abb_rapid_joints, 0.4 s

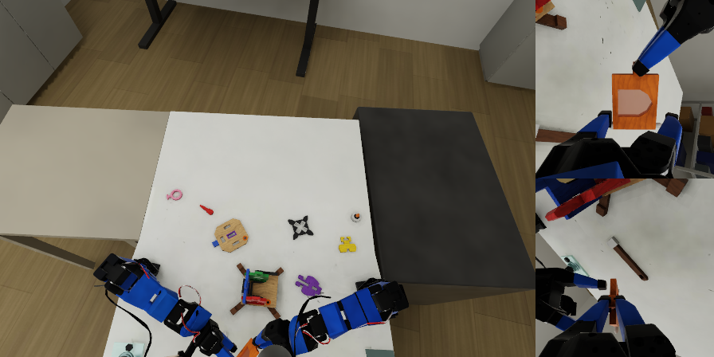R joints -11 3 4 40 140, -121 -30 115, -27 65 -71, -42 -75 -52, 7. L joints 20 -7 34 5 -12, -138 37 108, -38 -75 -54, -47 -34 82, 55. Camera -90 -19 824, 47 2 -88, 8 -100 2
T_ROB_R: MoveAbsJ [-10.7,2.9,3.8,39.5,140.5], vmax, fine, tool0;
T_ROB_R: g_MoveTo 6.5;
T_ROB_L: MoveAbsJ [19.8,-7.0,33.9,5.2,-12.3], vmax, fine, tool0;
T_ROB_L: g_MoveTo 54.6;

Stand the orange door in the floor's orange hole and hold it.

T_ROB_R: g_MoveTo 0.0;
T_ROB_L: MoveAbsJ [19.4,-13.2,37.6,8.0,-12.3], vmax, fine, tool0;
T_ROB_L: g_MoveTo 55.0;
